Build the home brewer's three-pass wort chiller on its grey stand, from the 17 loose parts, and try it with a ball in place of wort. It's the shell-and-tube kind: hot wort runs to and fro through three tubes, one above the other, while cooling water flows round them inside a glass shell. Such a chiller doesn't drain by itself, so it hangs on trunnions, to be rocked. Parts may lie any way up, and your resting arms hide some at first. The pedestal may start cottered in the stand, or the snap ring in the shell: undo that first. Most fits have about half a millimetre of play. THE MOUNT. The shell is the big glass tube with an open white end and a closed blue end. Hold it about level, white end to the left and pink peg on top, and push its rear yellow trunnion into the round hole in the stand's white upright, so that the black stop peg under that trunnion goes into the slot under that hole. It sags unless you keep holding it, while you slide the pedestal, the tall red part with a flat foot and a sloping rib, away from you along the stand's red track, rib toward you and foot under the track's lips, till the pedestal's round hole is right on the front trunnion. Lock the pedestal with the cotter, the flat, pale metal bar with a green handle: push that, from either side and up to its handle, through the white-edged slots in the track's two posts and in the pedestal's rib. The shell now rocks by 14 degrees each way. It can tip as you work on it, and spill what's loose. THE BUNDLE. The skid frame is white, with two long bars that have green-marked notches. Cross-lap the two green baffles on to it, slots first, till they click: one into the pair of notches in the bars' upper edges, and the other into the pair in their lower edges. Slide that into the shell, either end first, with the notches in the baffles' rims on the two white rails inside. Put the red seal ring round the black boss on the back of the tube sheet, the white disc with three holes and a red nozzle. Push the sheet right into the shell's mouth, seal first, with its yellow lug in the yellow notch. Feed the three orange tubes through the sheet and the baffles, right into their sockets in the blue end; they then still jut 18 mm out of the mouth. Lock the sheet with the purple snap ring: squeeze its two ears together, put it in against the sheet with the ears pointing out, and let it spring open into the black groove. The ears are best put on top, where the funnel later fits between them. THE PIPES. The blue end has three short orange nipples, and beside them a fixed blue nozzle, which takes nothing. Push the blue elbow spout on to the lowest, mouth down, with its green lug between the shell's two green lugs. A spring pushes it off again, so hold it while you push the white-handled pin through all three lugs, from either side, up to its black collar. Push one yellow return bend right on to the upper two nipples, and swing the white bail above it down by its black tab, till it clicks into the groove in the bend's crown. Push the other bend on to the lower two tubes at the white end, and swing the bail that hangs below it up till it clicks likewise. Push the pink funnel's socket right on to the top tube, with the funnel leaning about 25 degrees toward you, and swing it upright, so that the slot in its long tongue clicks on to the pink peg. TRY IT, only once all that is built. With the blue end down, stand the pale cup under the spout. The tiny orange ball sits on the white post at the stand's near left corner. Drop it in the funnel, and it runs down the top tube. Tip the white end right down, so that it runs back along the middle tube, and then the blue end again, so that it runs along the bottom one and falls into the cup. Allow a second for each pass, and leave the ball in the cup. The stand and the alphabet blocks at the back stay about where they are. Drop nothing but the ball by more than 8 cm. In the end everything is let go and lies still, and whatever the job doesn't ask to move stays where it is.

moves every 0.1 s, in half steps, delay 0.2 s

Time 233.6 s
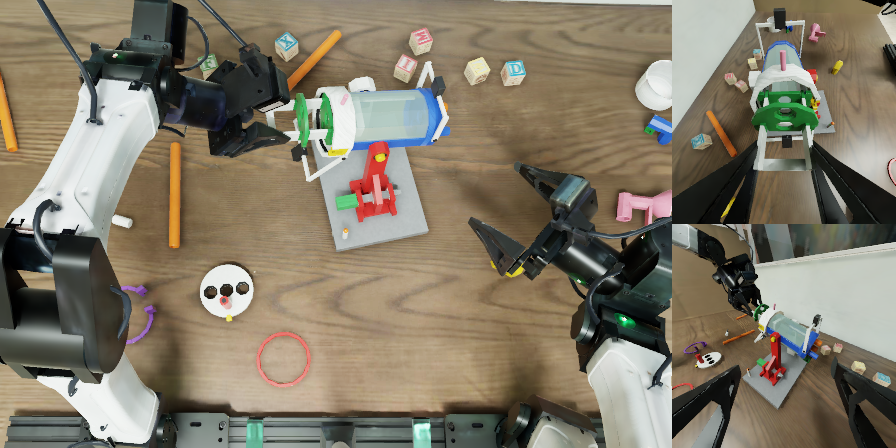C572 R554657312428513569569496573092 L489673338576564512515501401050

L507520499489500495490
L505518498491500496490
L505520498491500496490
L502518496491500496490
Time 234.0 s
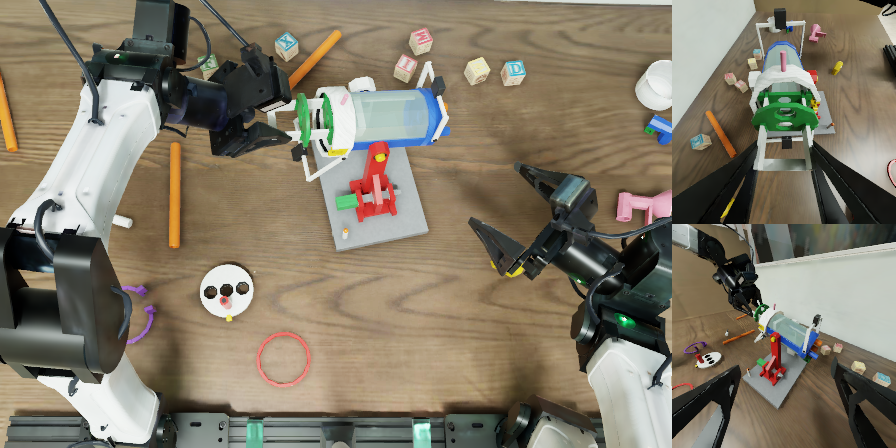C572 R554657312428513569569496573092 L490673338576564512515501401050

L497518496489500495490
L497518496489500495490
L497516496491500496490
L495510496493500497490
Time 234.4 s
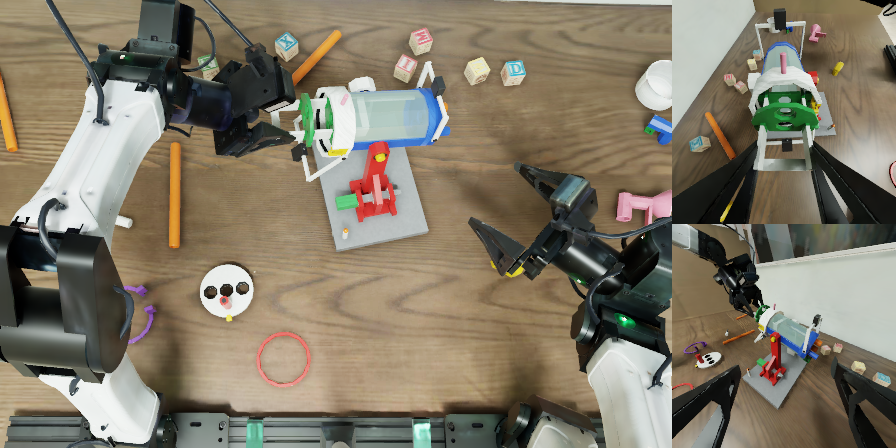C572 R554657312428513569569496573092 L491674338576564511514500401050

L495506496
L497506496
L497504496
L496502498
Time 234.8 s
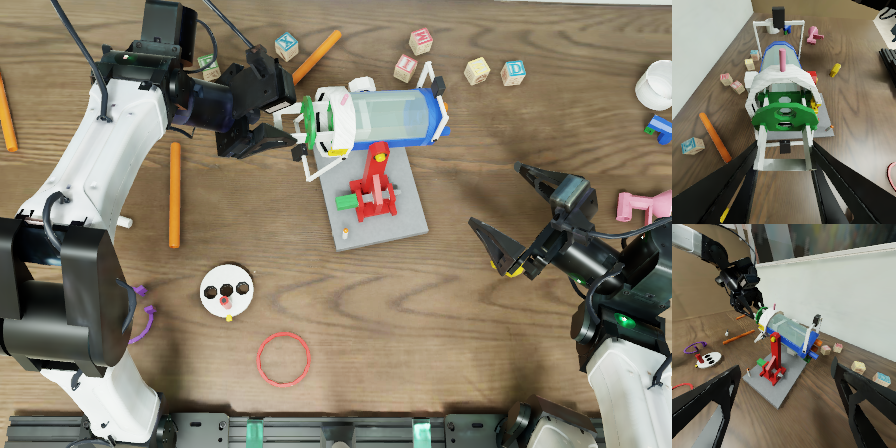C572 R554657312428513569569496573092 L491675338577563509514497401050

hold
hold
hold
hold
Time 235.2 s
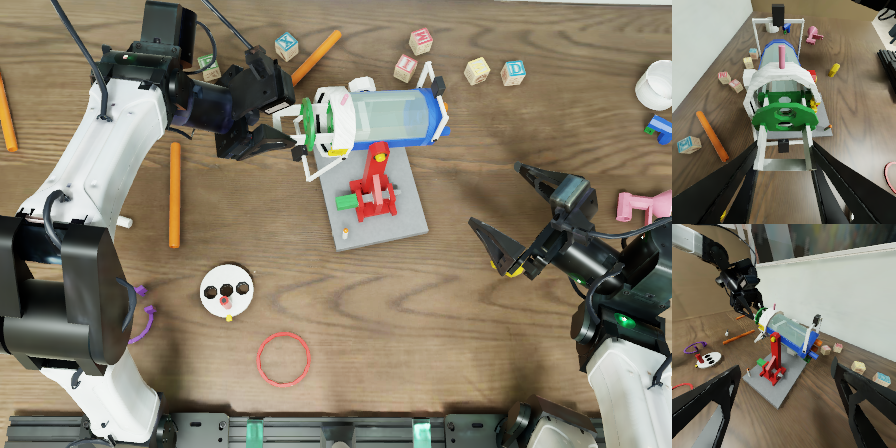C572 R554657312428513569569496573092 L491675337577563508514496401050

L502502501
hold
L504504502
L506504501
L508504502
L510506502
L507504503
L505504504
L505502504
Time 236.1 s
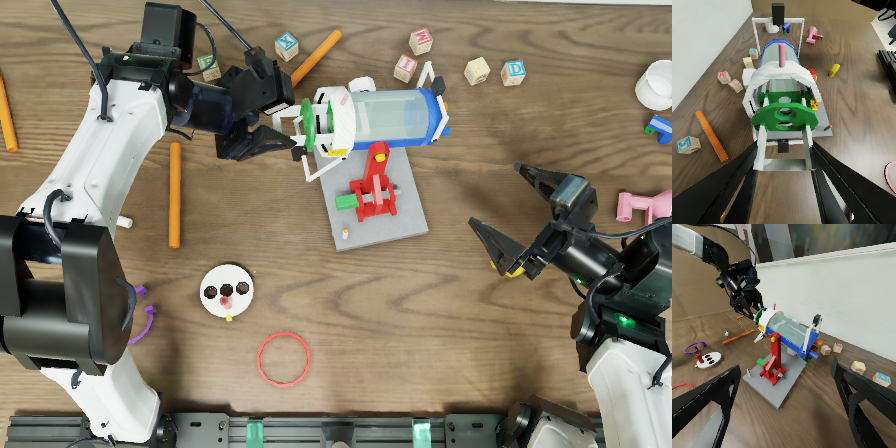C572 R554657312428513569569496573092 L491675337578563508514496401050

L505502504
L505502504
L503502504
L504502502
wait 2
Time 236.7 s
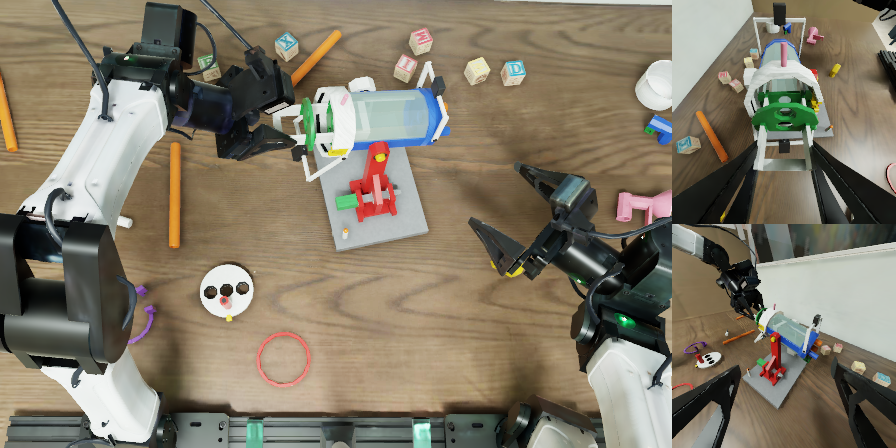C572 R554657312428513569569496573092 L491676338578562509515496401050

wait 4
L501504503
L501506503
L502506505
L502508505
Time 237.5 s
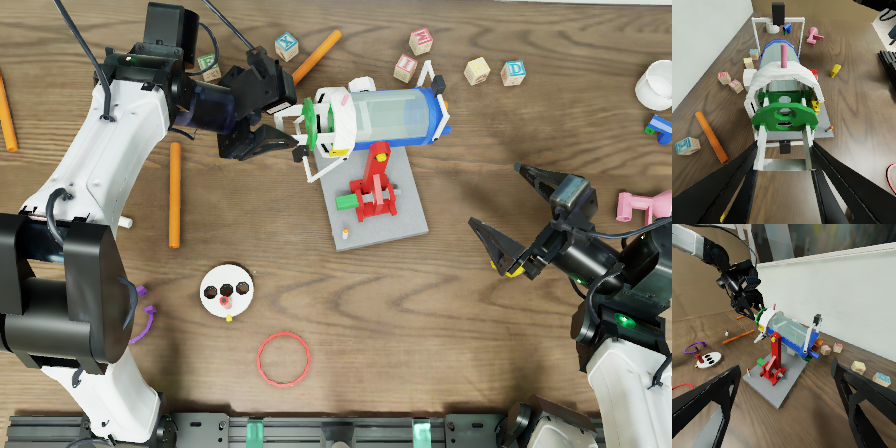C572 R554657312428513569569496573092 L492676338578562509514496401050

L502508505
L500504504
L499504502
L499504502
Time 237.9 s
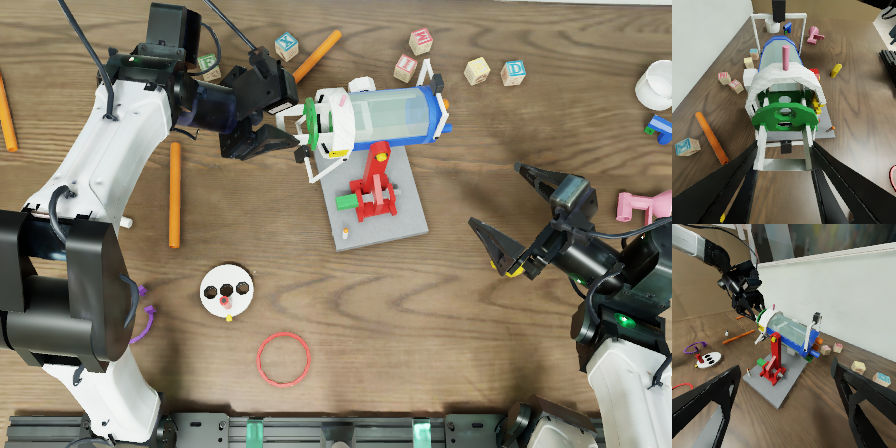C572 R554657312428513569569496573092 L492676338578562509514496401050

L499504502
L499504502
L499504502
L499504502
L499504502
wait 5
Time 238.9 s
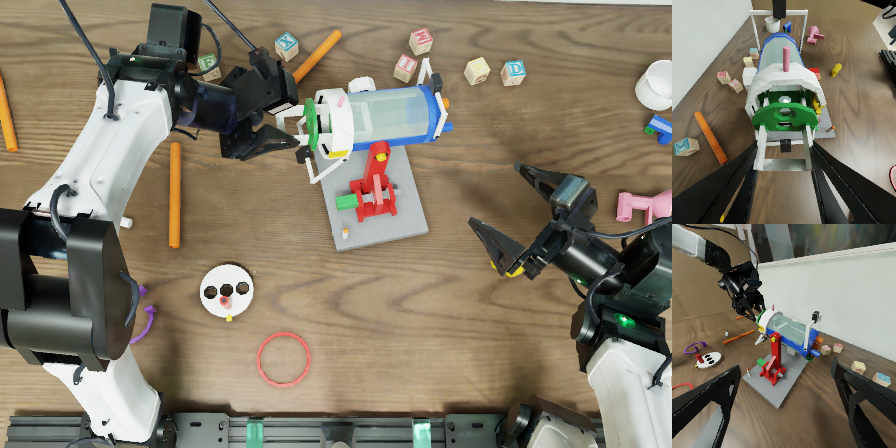C572 R554657312428513569569496573092 L492677338578562509514496401050

hold
L504500502501498503490
L510500502
L514500502499496506490
L517496501499494506490
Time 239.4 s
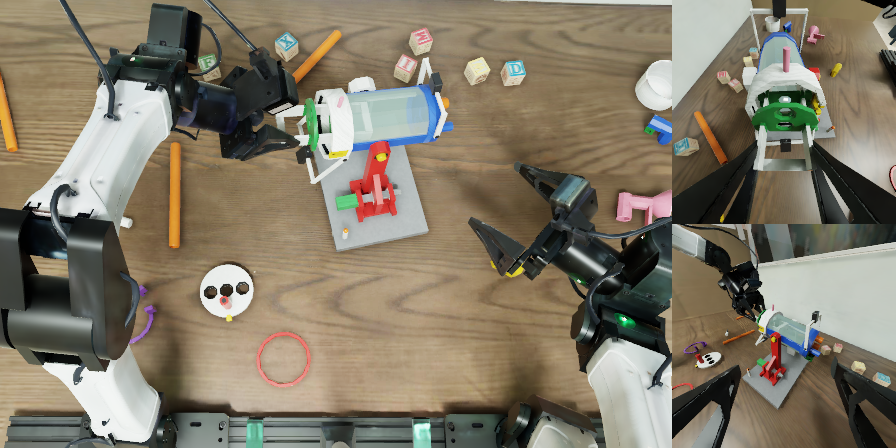C572 R554657312428513569569496573092 L492677338577563508515495401050

L521494501500494509490
L521492501502492510490
L522490500501492512490
L521488499501492512490
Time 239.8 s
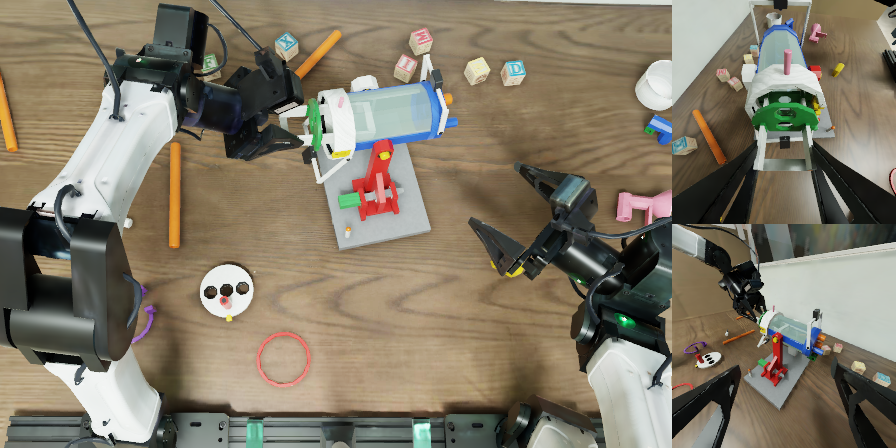C572 R554657312428513569569496573092 L494677339576564509517495402050

L519488498500492513490
L518488500500490513490
L520490500501492512490
L519492502502494510490
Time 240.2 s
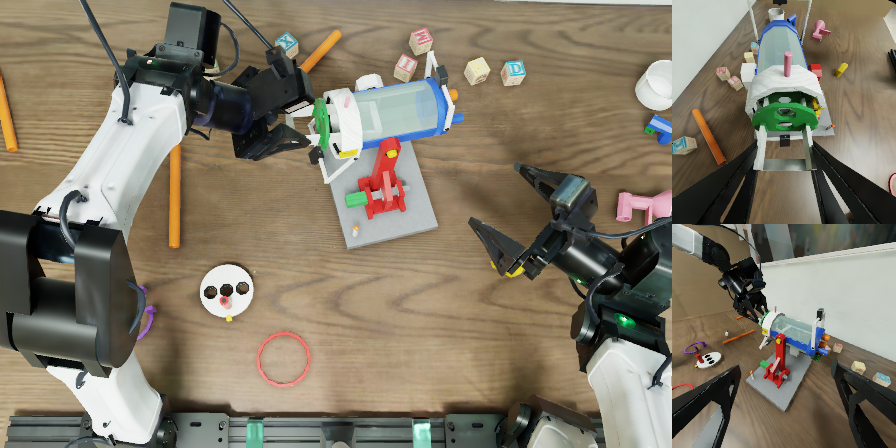C572 R554657312428513569569496573092 L496677338574567511519495402050

L518494504503496508490
L518496504504496506490
L520496505504498506490
L520496505504498506490
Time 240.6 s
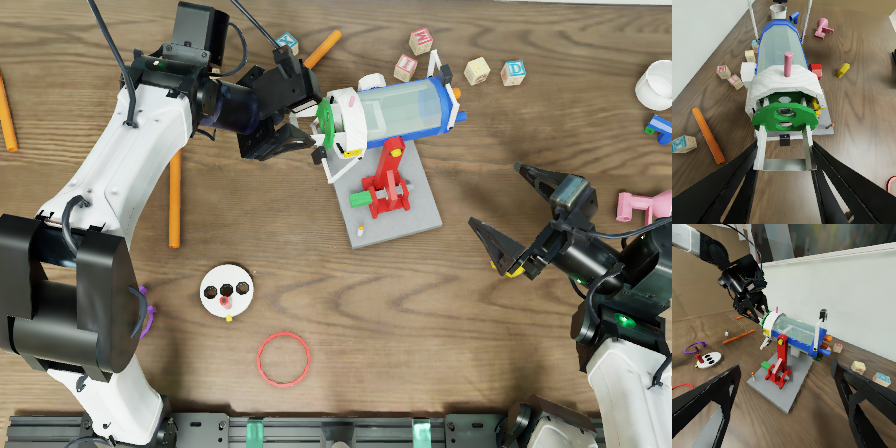C572 R554657312428513569569496573092 L497677338573568511521494402050

L513494502
L499494502
L499494502
L499494502
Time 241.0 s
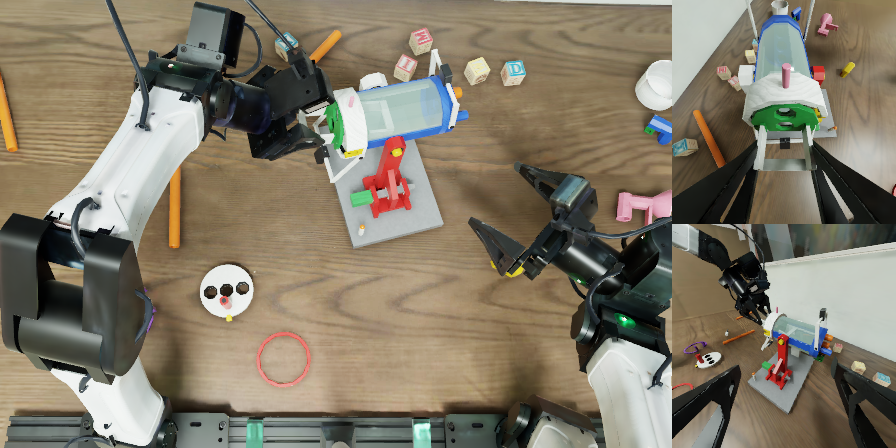C572 R554657312428513569569496573092 L500677339571570513521496402050

L497494501
L497492501
L497494501
L497494501
L497496501
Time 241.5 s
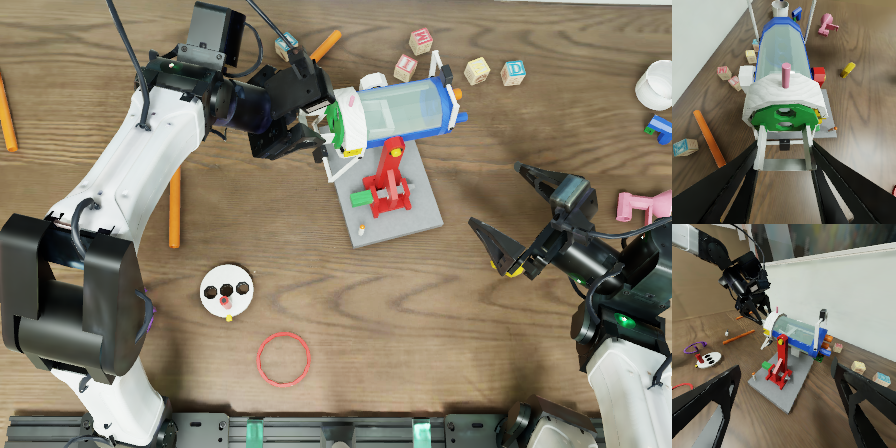C572 R554657312428513569569496573092 L500677339571570513521497402050

L497496501
hold
hold
hold
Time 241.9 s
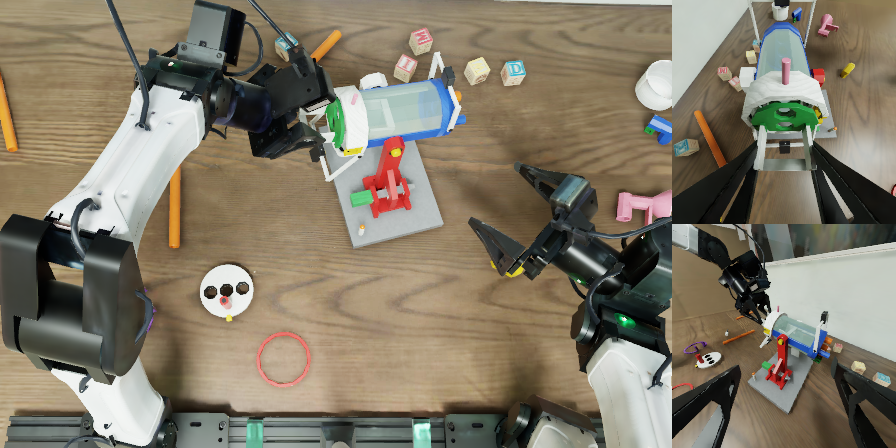C572 R554657312428513569569496573092 L500677339570570513521497402050

hold
R485512517485504504460
R468524534471508506460
R448548553458522500477
R443558568455538492495
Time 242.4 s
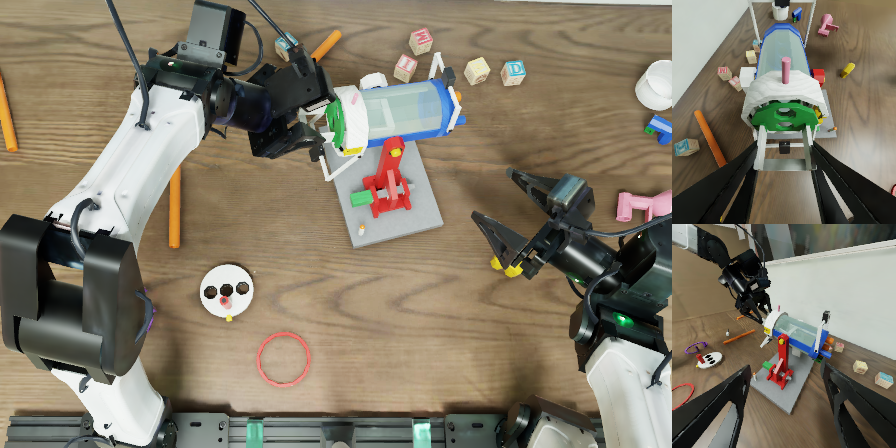C572 R551660313427516567568502573053 L500677339570570513522497402050

R442570566456554481500
R450576563457566475500
R460568547468574469500
R471556537481580466500
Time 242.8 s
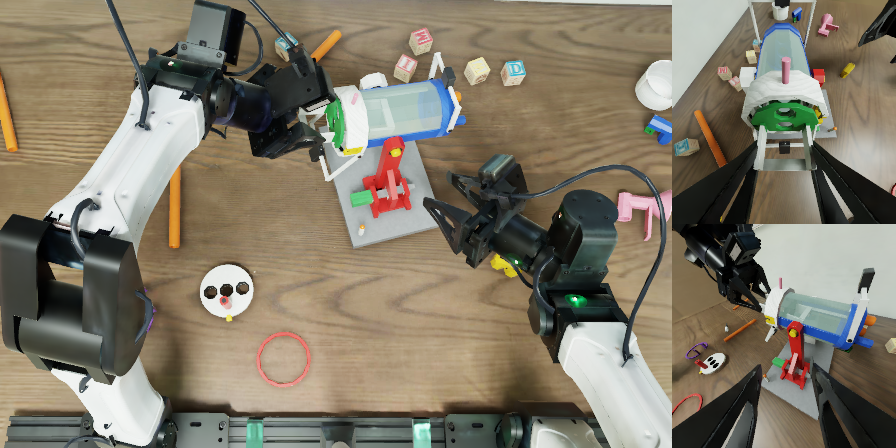C572 R532672319439542568578514561049 L500677339570570513522497402050

R483534536496576471500
R493516543506570478500
R522508552512554484500
R536506555514538489500
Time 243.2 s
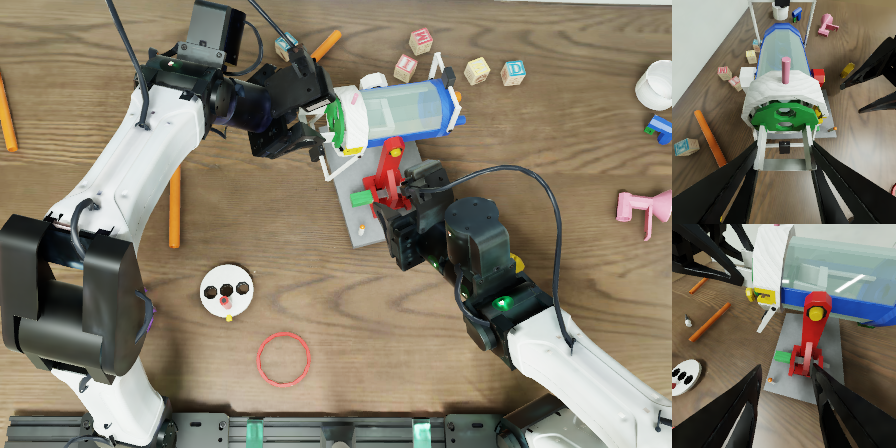C572 R523681321463554575591505541049 L500677339570570513522497402050

R534500540511524492500
R520498523505514494500
R513490515505510498500
R507490514505506498500
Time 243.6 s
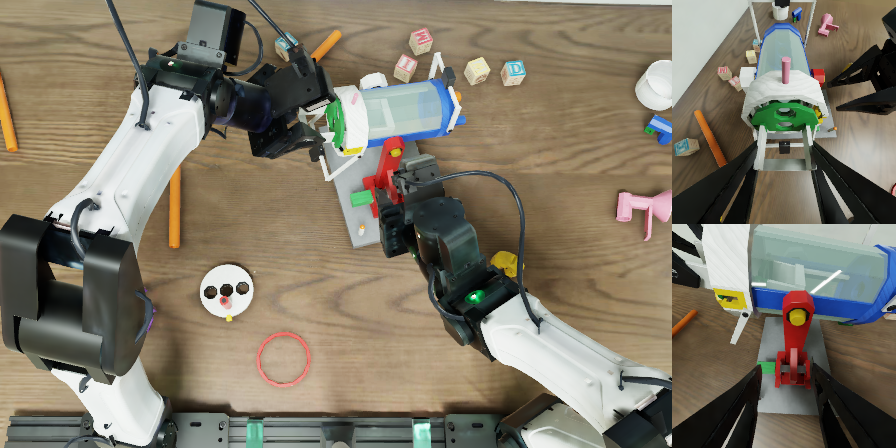C572 R526683326476552582596499529049 L500677339570570513522497402050

R505490513504506500500
R506492512504506500500
R504490511
R503490508
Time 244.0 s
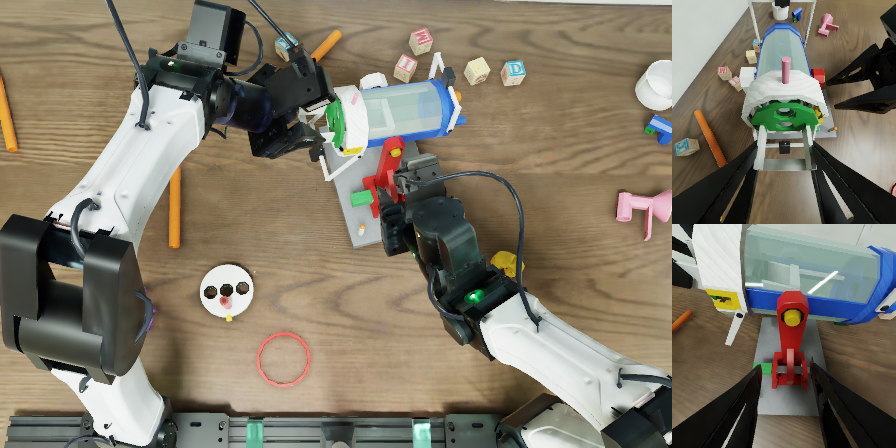C572 R526683326478552583596498527049 L500677339570570513522497402050

R502494505
hold
hold
hold
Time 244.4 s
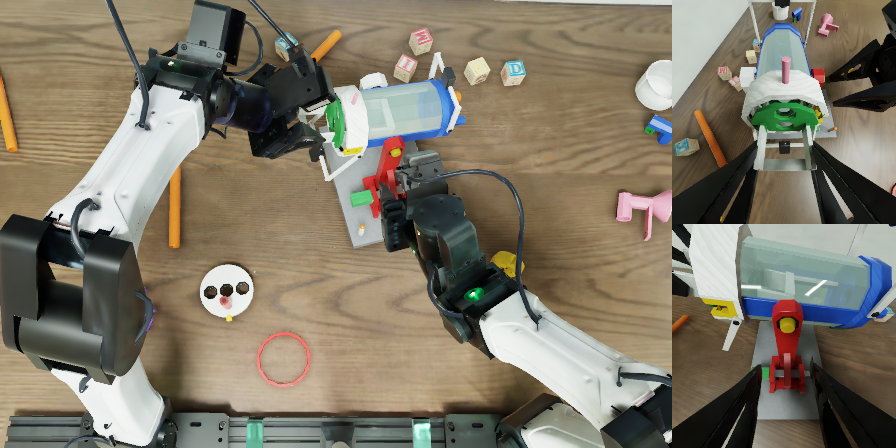C572 R527682327479551584597498526049 L500677339570570513522497402050

hold
R495508515
R493516530
R489524537
R488526534
R487522527
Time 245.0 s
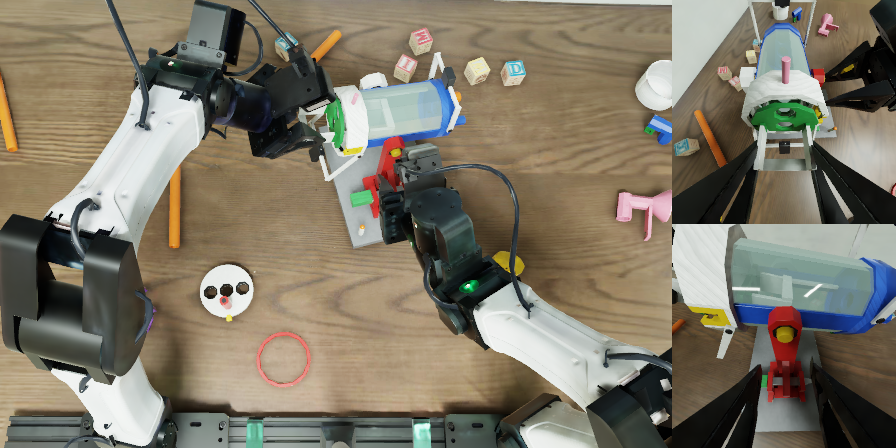C572 R526684332480550584597498524049 L500677339570570513522497402050

R486518520
R486516515498494499500
R486514515498494499500
R489510508498494499500
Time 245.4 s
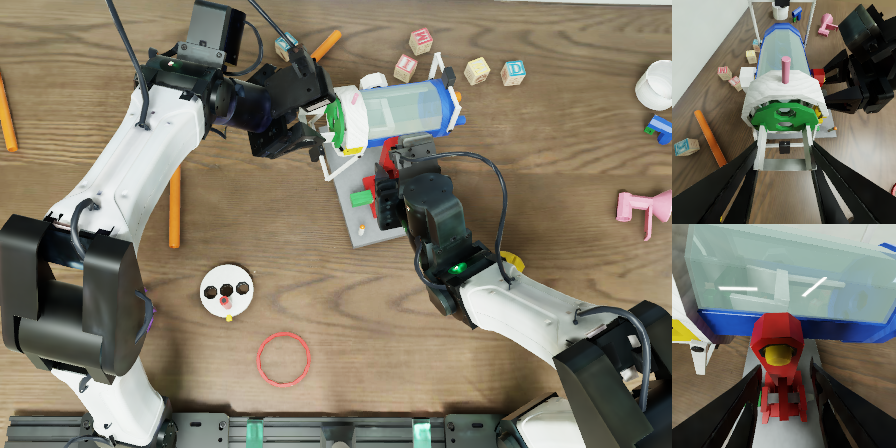C572 R525687337481550585597498523049 L500677339570570513522497402050

R493508501498494499500
R493504497498494499500
R493504497
R493504497
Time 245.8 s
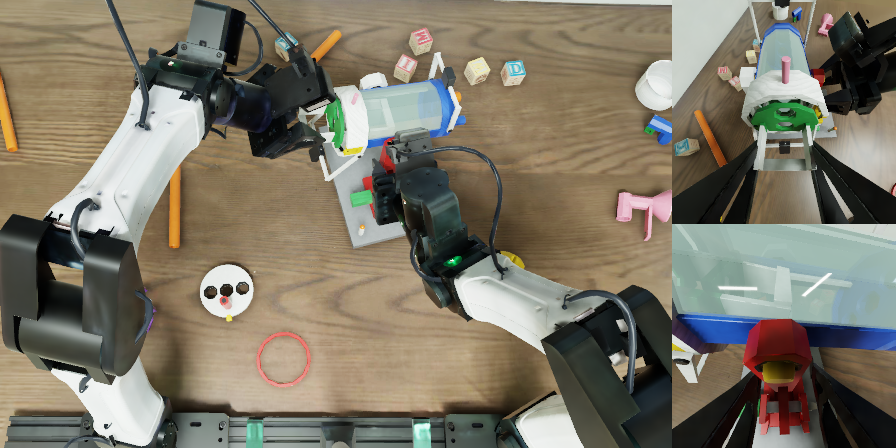C572 R525687339481550585597498523049 L500677339570570513522497402050

R493504497
R493506497
R495504497
R497504496
hold
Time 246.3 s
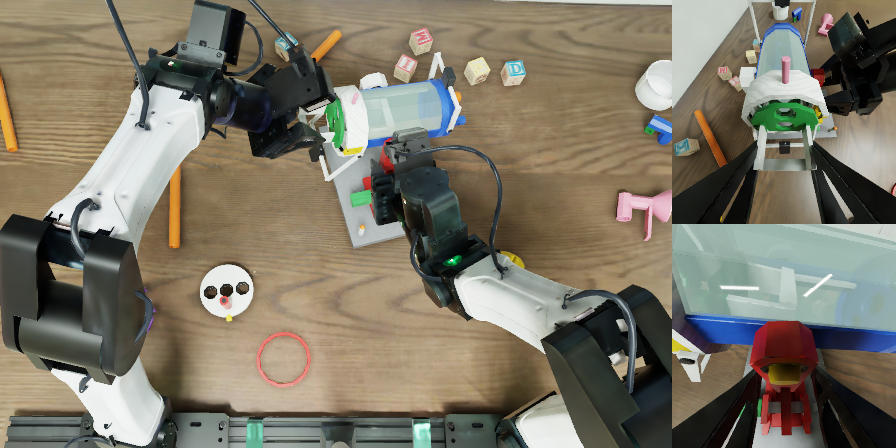C572 R524688338480550584597498525049 L500677339570570513521497402050

hold
hold
R501500498500500500460
R500500500500500500460
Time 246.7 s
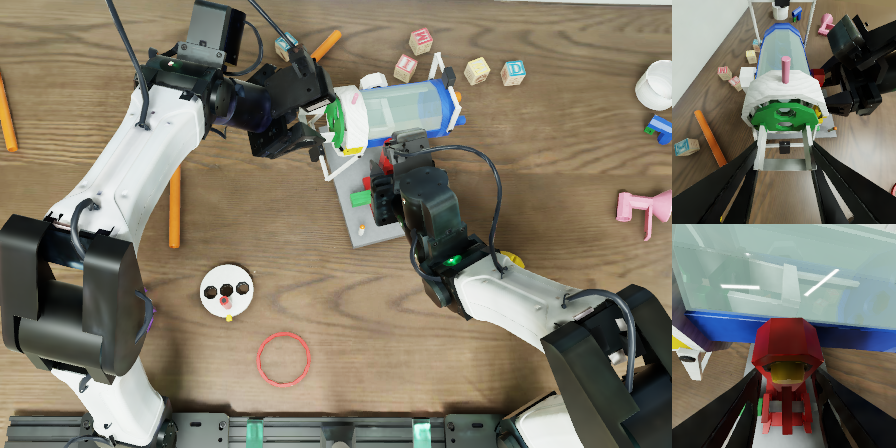C572 R524688338480551584597497525049 L500677339570570513521497402050

R500500500500500500474
R500500500500500500474
R502500501500500500474
hold
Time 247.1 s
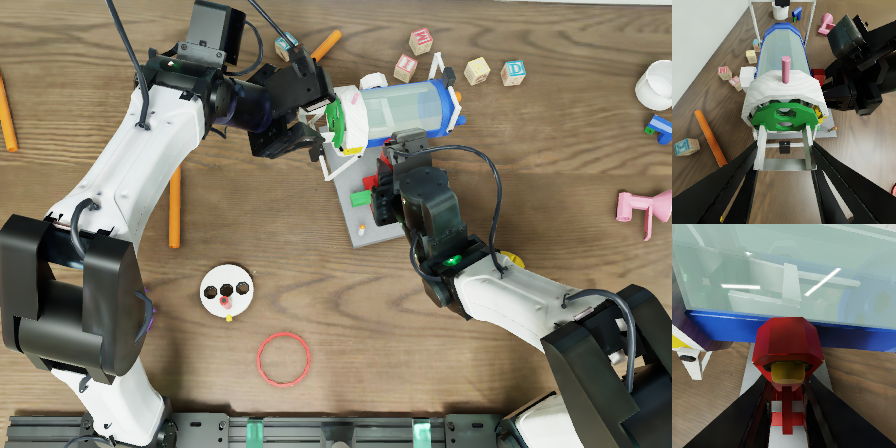C572 R524688338479551584597498525026 L500677339570570513522497402050

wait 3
L503498499499498502490
L504496500499496502490
L506496501498494504490
L510496502
L512498503
L514500504
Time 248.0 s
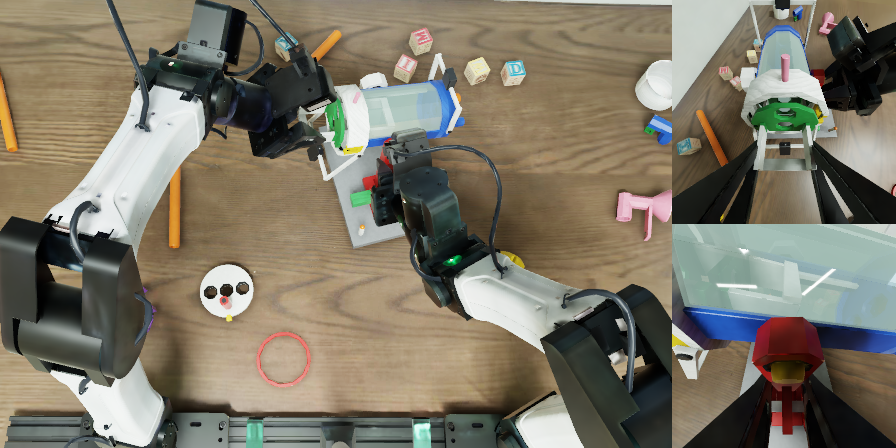C572 R524688338479551584597498525027 L500676339569571514522498403050

L514502504496496503490
L514502504
L512502503
L510504502
